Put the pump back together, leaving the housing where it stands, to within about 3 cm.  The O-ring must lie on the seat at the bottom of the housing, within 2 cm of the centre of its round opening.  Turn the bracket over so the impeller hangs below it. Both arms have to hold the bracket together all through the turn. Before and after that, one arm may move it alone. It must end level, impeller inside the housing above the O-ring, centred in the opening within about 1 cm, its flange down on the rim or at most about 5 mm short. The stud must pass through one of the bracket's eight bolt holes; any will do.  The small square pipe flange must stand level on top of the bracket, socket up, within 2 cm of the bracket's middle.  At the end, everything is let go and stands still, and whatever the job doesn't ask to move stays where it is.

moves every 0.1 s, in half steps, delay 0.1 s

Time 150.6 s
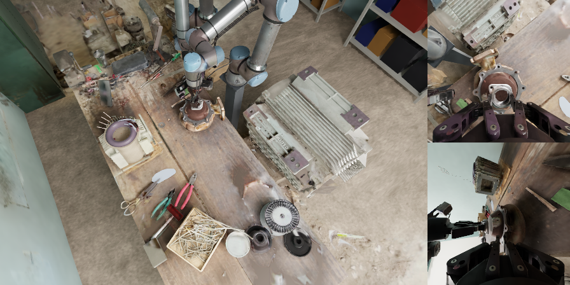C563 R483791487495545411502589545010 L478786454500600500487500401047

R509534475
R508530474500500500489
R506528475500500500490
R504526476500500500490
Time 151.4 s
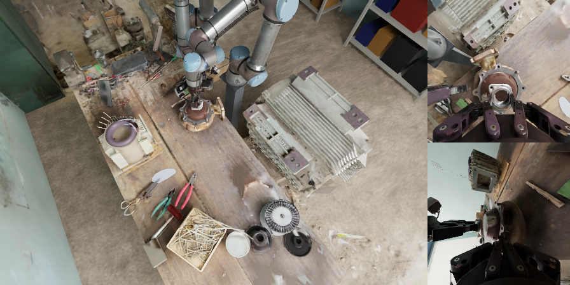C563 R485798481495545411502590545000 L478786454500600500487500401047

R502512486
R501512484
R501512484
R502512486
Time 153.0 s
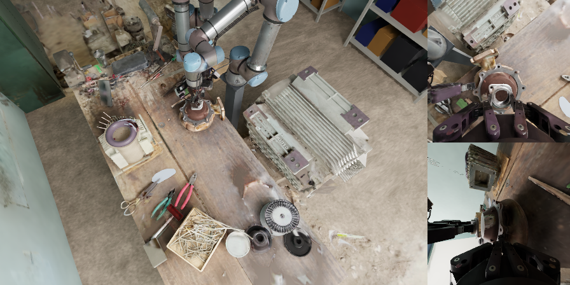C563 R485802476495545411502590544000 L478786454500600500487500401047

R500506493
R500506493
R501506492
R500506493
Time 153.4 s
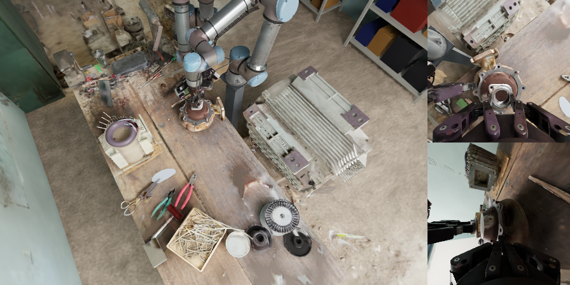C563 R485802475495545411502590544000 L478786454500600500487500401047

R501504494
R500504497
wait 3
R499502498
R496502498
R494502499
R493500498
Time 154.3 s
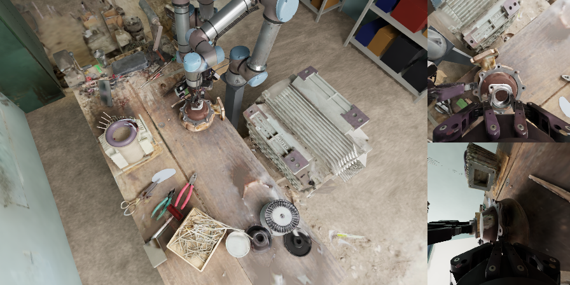C563 R485803475495545411502589545000 L478786454500600500487500401047

R492500499
R492500499
R490500500
R490500500
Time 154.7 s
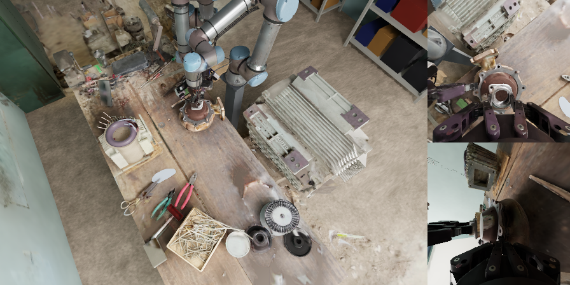C563 R484803474495545411502590544000 L478786454500600500487500401047

R490502500
R490502500
R487502500
R488502501
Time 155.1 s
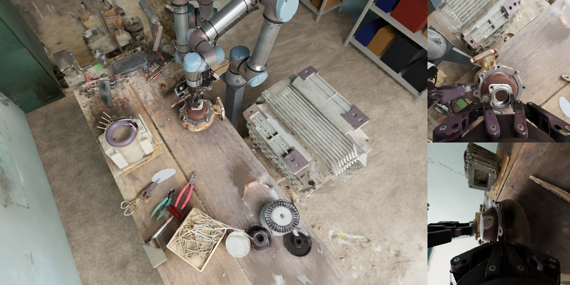C563 R484803474495544411502590544000 L478786454500600500487500401047

R490502500
R491502502
R493502500
R494502502
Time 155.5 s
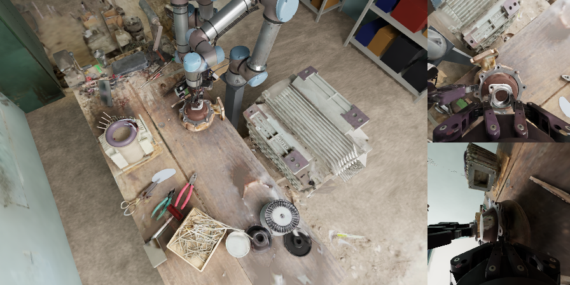C563 R483803474495544410502590544000 L478786454500600500487500401047

R496502501
R496502501
R496502501
R496502501
R503500508
R511498511
R513492523 L499502498502500499490
R512486531 L498506497504500499490
R509478538 L498508497
R506476541 L498510497506500498490
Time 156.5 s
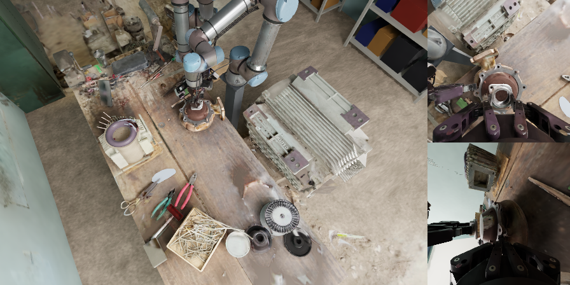C563 R484803476495545411502589545000 L477786454500600500487500401047

R504476538 L498510497506500498490
R501472534 L498508497
R498468534 L499508498
R497464532 L499508498
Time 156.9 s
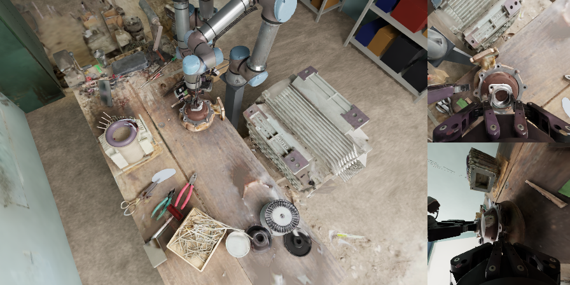C563 R484800480495545411502589545000 L477787454500600503487503401047

R496460531 L499506498
R493458530 L499506498
R493458530 L497506500503500500490
R494460528 L499506498
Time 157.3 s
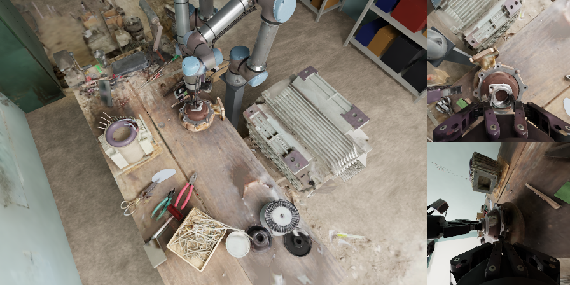C563 R484795484495545411502589545000 L477788453501600503487503401047

R494460528 L500506500
R494462525 L499506498
R494462525 L500506500
R493464523 L500506500
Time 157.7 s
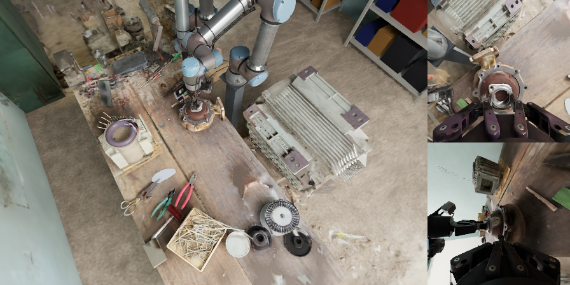C563 R483791487495545411502590545000 L477789453501600504487504401047

R494466522 L500506500
R495468519 L501506502
R496472518 L501506502
R495474516 L501504502
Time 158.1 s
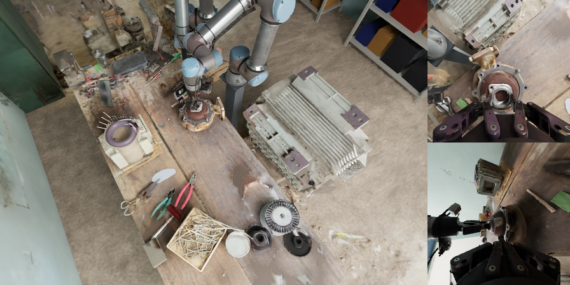C563 R482787489495545411502590545000 L477789453501600504487504401047

R497476515 L501504502
R495480514
R497482512
R497484510 L500502500
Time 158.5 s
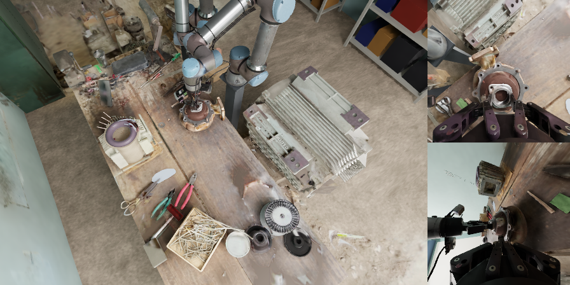C563 R482784491495545411502590545000 L477790453501600504487504401047

R497486510
R497488510
R497488510
R499488508
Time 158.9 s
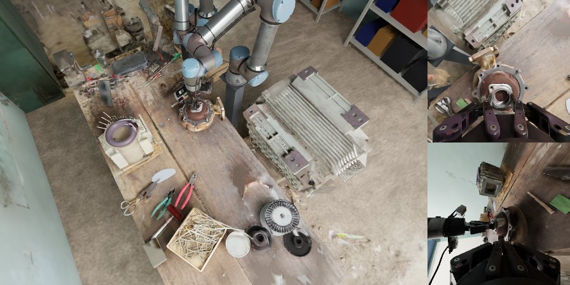C563 R482782492495545411502590545000 L477790453501600504487504401047

R498490507
R498490507
R498490507
R498492507
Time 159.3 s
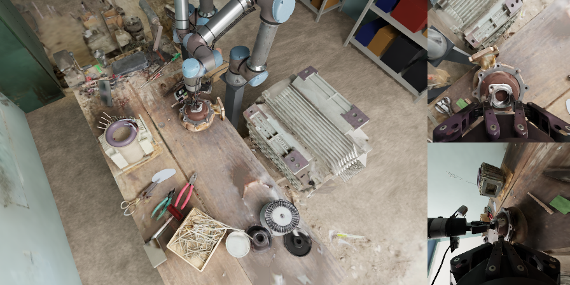C563 R481781493495545411502590545000 L477790453501600504487504401047

R499492506
R499492506
R499492506
R499492506
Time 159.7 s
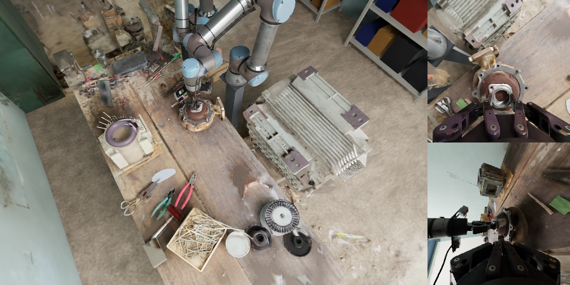C563 R481780493495545411502590545000 L477790453501600504487504401047

R498492507
R498492507
R498492507
R499494506
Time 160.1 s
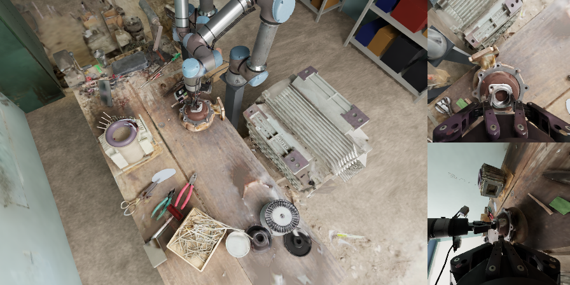C563 R481779494495545411502590545000 L477790453501600504487504401047

R499496506 L500500500500500500514
R500496503 L500500500500500500514
L500500500500500500514
L500500500500500500514
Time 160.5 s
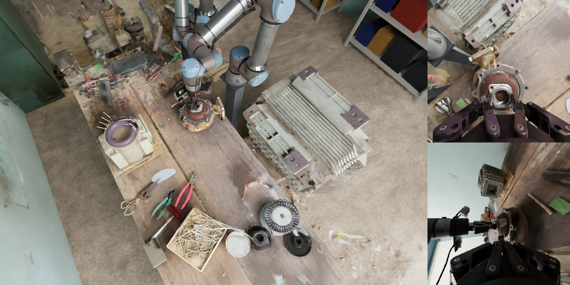C563 R481778494495545411502590545000 L477790453501600504487504401047

L500500500500500500514
hold
hold
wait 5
L500500500500500500515
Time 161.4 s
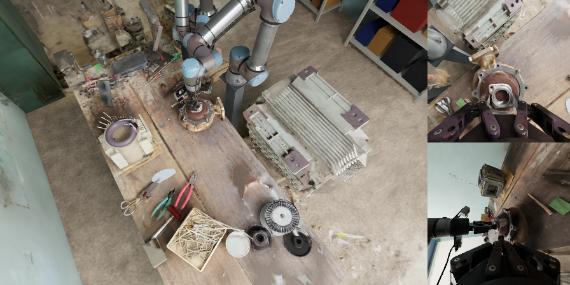C563 R481778494495545411502589545000 L477790453501600504487504401060

L500500500500500500515
L500500500500500500515
L500500500500500500515
L500500500500500500507
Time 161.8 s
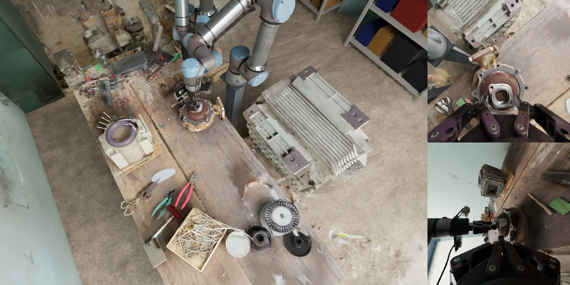C563 R481778494495545411502589545000 L477790453501600504487504401072

hold
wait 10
L502478499500500500507
L500458497500500500507
L511424494500500500512
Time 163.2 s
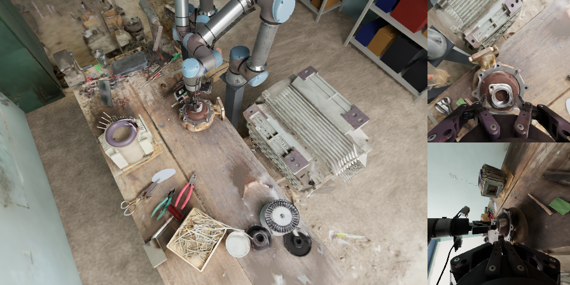C563 R481778494495545411502589545000 L477790453501600504487504401075

L521396491500500500512
L540380487500500500509
L556372484500500500505
L556388484
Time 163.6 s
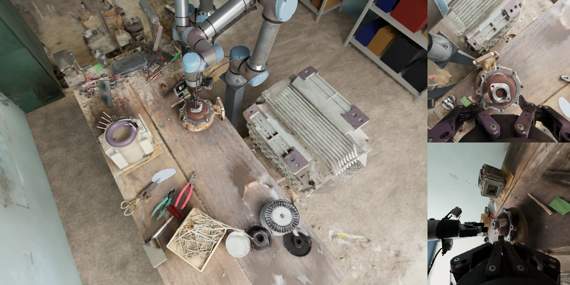C563 R481778494495545411502589545000 L479779452501600505487505401086

L553406487
L538436491
L525460493
L515478496
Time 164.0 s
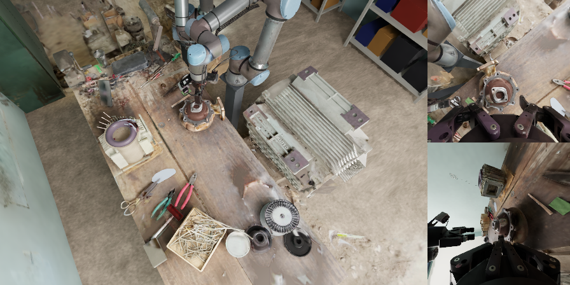C563 R481778494495545411502589545000 L485767451501600505487505401087

L507488500
L503494500
hold
hold
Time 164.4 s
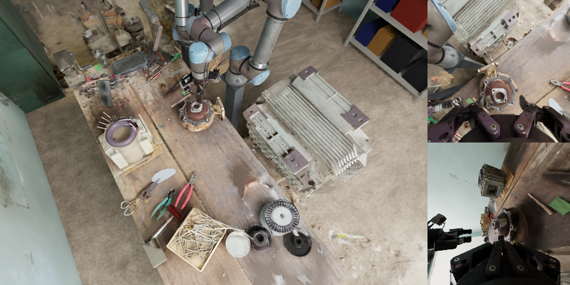C563 R481778494495545411502589545000 L486765450501600505487505401087

L497504500
L497504500
L497504500
L498504501
L498504501
hold
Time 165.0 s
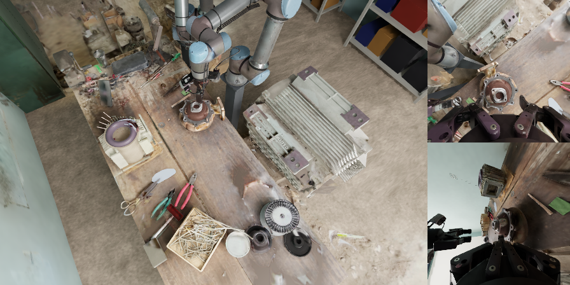C563 R481778494495545411502589545000 L486765450501600504487504401087

hold
hold
hold
hold
R500500500500500500540
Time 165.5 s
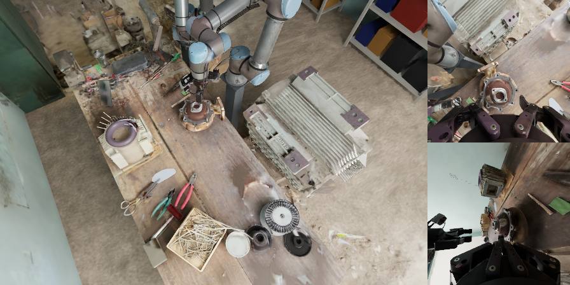C563 R481778494495545411502589545000 L486765450501600504487505401087

R500500500500500500540
R500500500500500500540
R500500500500500500540
R500500500500500500540
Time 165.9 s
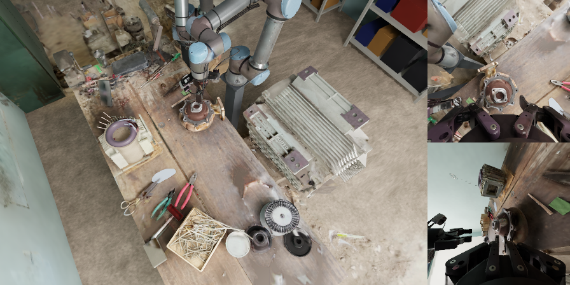C563 R481778494495545411502589545021 L486765450501600504487505401087

R500500500500500500540
R500500500500500500540
R500500500500500500540
R500500500500500500536
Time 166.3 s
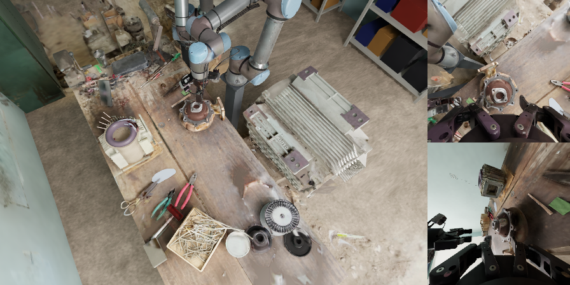C563 R481778494495545411502589545058 L486765450501600505487505401087

R500500500500500500521
R500500500500500500509
R500500500500500500507
hold
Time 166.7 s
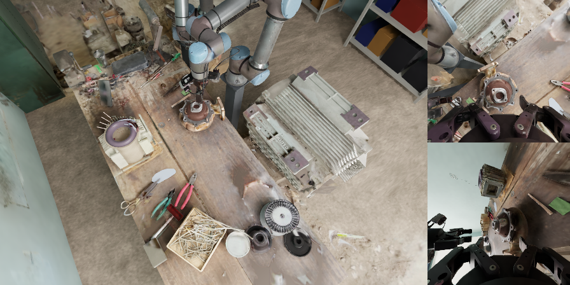C563 R481778494495545411502589545086 L486765450501600505487505401087

hold
hold
hold
hold
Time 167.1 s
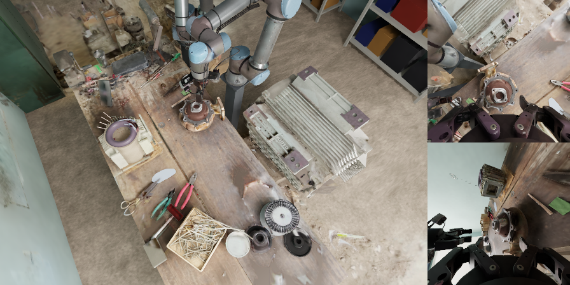C563 R481778494495545411502589545087 L486765450501600504487505401087

hold
hold
hold
hold
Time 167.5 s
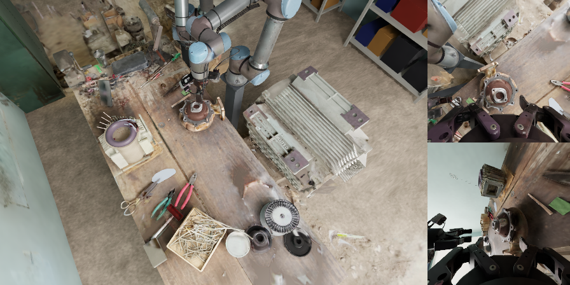C563 R481778494495545411502589545087 L486765450501600504487505401087

hold
hold
hold
hold
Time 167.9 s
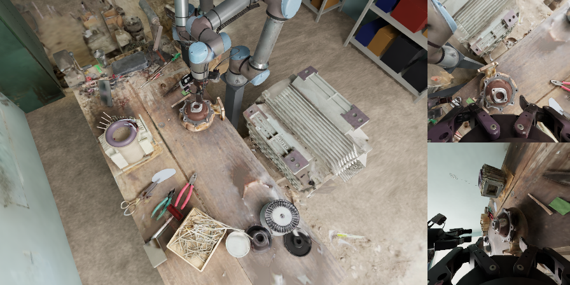C563 R481778494495545411502589545087 L486765450501600504487505401087

done
